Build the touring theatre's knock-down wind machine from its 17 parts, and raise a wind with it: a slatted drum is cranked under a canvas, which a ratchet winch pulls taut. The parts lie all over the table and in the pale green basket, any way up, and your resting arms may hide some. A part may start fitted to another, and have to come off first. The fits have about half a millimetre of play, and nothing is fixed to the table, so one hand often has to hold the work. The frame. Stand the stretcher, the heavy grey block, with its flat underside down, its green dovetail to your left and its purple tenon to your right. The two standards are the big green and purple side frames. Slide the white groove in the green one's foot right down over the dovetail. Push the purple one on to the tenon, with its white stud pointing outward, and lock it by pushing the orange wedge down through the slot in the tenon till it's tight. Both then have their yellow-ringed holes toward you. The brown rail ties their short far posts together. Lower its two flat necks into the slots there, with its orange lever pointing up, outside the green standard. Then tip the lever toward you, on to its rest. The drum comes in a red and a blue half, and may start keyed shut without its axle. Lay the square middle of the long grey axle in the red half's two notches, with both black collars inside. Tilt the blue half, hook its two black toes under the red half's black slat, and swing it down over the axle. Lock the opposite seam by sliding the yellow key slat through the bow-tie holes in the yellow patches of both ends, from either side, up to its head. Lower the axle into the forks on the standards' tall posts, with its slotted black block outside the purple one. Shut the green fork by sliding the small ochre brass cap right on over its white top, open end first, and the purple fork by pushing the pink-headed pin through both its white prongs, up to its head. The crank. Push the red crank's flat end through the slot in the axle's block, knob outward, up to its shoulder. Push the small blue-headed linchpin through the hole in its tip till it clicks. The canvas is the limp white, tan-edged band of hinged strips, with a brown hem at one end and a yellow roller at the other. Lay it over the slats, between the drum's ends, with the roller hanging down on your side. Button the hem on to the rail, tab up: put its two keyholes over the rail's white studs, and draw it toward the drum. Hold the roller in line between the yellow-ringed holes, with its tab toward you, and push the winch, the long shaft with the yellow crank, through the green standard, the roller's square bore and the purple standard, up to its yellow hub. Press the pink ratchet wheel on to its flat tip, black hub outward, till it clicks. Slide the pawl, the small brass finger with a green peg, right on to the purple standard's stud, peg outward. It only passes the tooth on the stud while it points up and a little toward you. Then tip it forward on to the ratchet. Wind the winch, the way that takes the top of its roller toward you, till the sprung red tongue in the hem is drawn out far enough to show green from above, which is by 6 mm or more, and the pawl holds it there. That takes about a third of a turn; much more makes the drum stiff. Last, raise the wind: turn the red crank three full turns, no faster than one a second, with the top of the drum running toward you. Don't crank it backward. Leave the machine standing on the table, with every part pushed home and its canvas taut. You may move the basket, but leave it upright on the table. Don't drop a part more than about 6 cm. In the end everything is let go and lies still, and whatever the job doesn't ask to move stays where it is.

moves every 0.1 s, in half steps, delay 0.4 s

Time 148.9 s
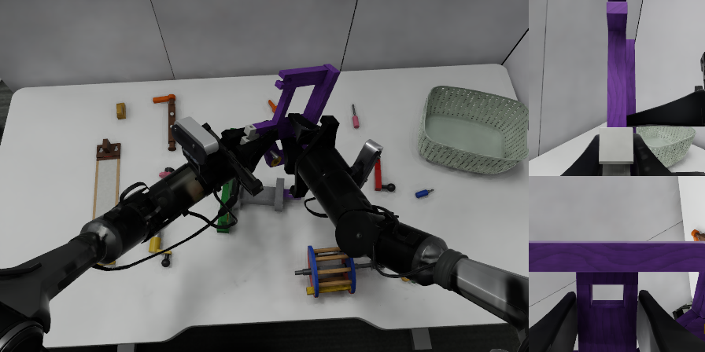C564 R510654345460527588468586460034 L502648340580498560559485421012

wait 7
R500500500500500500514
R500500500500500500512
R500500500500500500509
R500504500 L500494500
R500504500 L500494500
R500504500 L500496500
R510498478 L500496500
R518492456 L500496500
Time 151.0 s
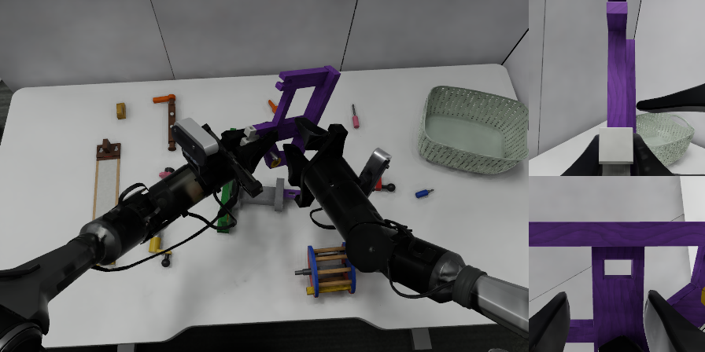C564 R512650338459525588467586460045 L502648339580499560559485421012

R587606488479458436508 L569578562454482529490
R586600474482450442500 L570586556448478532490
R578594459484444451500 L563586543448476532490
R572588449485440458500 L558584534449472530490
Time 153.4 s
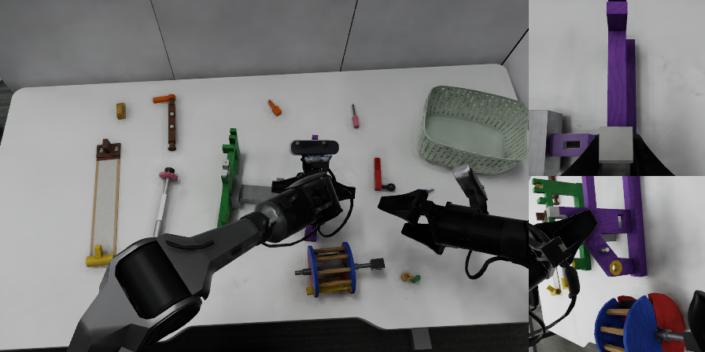C564 R554683316428557540556581484099 L521699338507587550599498490012

hold
hold
hold
L496500501
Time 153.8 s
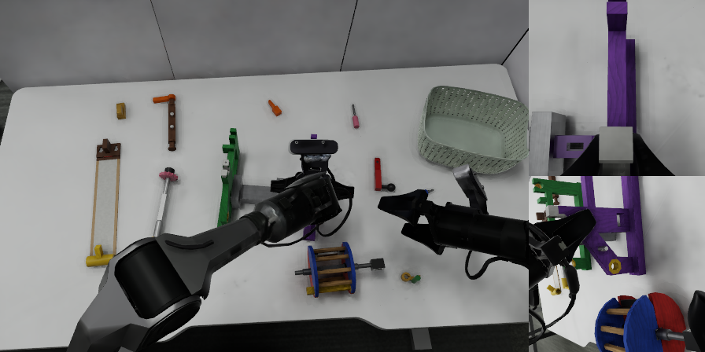C564 R554683316428557540556581484099 L520699339506586550599498490012

L494498502
L494500502
L496500501
hold
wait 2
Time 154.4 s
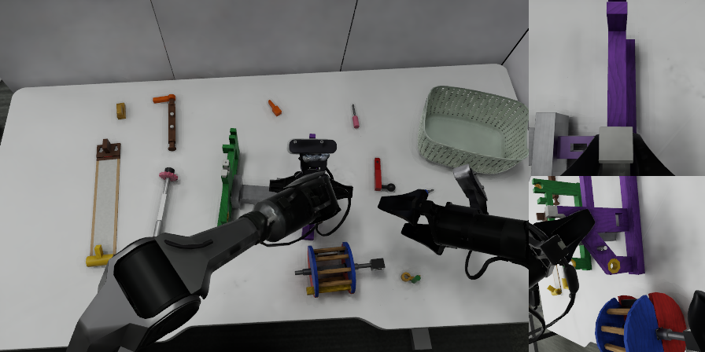C564 R554683316428557540556582484099 L519699339506586550600499490012

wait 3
L497500500
L494500500
L493500501
L494498502
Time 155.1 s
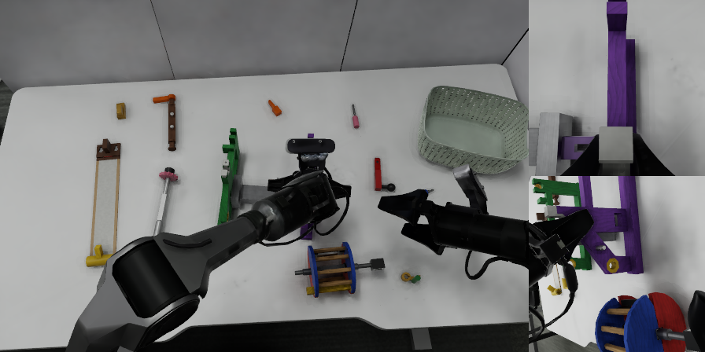C564 R554683316428557540556582484099 L519699339506587550600499490012

L494498502
L491500502
L491500502
L491500502
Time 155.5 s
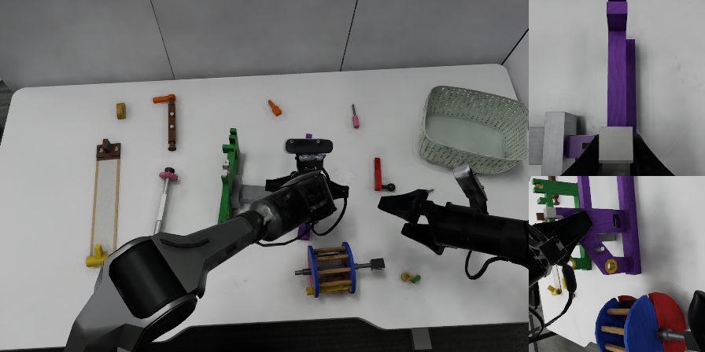C564 R554683316428557540556582484099 L517699339505587550599500490012

L489500502
L489500502
L491500502
L490500501
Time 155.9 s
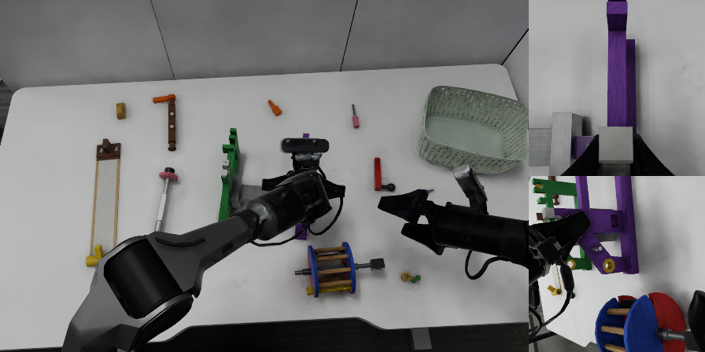C564 R554683316428557540556582484099 L516699339505587550599500490012

L489500502
L489500502
L489500502
L486500502
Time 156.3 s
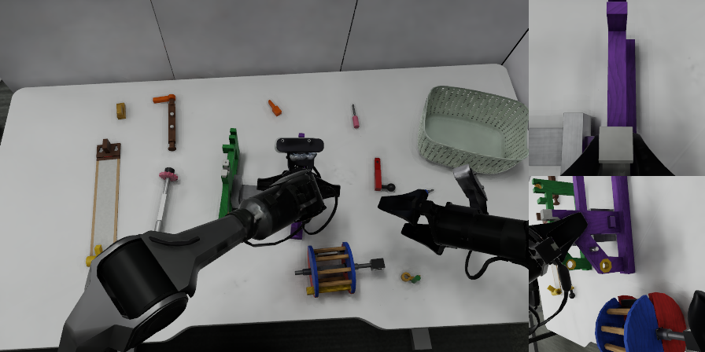C564 R554683316428557540556582484099 L514699340505587550599500490012

L489500502
L489500502
L489500502
L489500502
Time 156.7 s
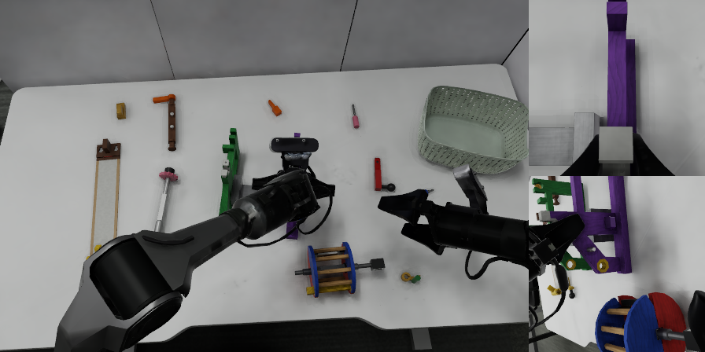C564 R554683316428557540556582484099 L511699340506587550599499490012

L490500501
L496500501
L496500501
L496500501
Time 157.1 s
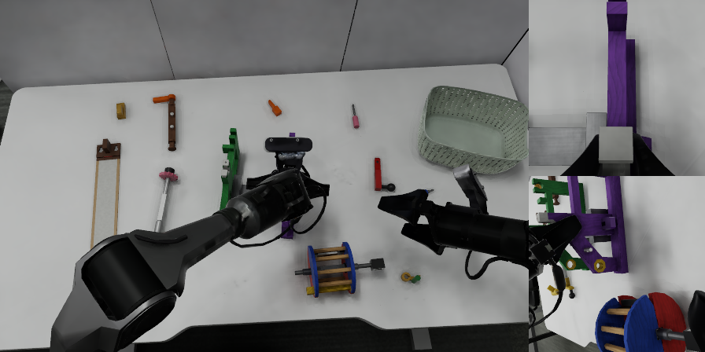C564 R554683316428557540556582484099 L509699340506587550600499490012

L496500501
L496500501
L496500501
hold
